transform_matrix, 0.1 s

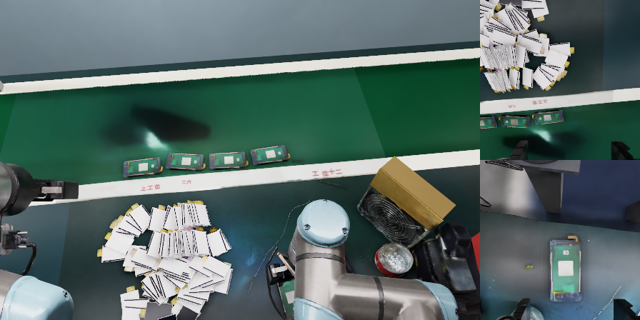R 267 -171 158, 0 0 -100, -12 99 0, 79. L 399 282 406, 44 -2 -90, 10 100 2, 79. Camera 63 -22 1000, 52 -5 -85, -10 -99 0
right matrix: -0.993 -0.118 -0.002 0.267 -0.118 0.993 0.004 -0.171 0.002 0.004 -1.000 0.158; gripper: 0.079
left matrix: -0.893 0.095 0.440 0.399 0.096 0.995 -0.020 0.282 -0.439 0.025 -0.898 0.406; gripper: 0.079

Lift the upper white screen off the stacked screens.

right matrix: -0.993 -0.119 -0.002 0.266 -0.119 0.993 0.003 -0.171 0.002 0.004 -1.000 0.158
left matrix: -0.847 0.434 0.305 0.453 0.439 0.897 -0.058 0.184 -0.299 0.085 -0.950 0.315
